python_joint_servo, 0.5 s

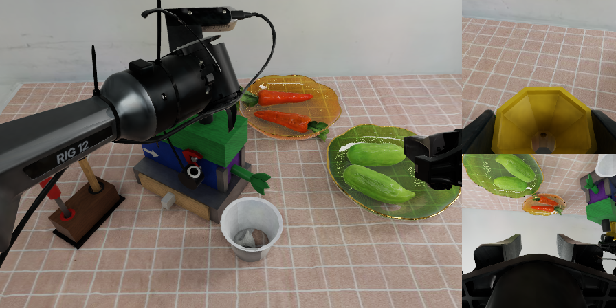R joints 32 52 -46 -34 37 42, 276 -204 272, 84 13 -53, -16 99 0, 51. L joints -39 110 -96 57 58 -73, 474 109 232, 79 27 -55, 26 -96 -11, 56. Camera 13 19 529, 70 1 -71, -1 -100 -3
right.servo_j([0.565, 0.902, -0.809, -0.592, 0.651, 0.730])
right.gripper.move(0.051)
left.servo_j([-0.673, 1.916, -1.673, 0.986, 1.007, -1.281])
left.gripper.move(0.056)

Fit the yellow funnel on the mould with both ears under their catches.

right.gripper.move(0.052)
left.servo_j([-0.674, 1.927, -1.675, 0.980, 1.008, -1.283])
left.gripper.move(0.015)
